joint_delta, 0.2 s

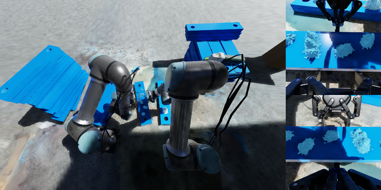R joints 97 -42 122 -164 -60 80, 428 16 22, -13 48 -87, 96 28 0, 0. L joints 63 -30 140 -222 -111 -137, 389 151 9, 14 -47 -87, -96 -28 0, 88. Camera 73 -3 940, 41 9 -91, 11 -99 -5

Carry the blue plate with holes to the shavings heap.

R503499500500501503501 L496496499504502497500
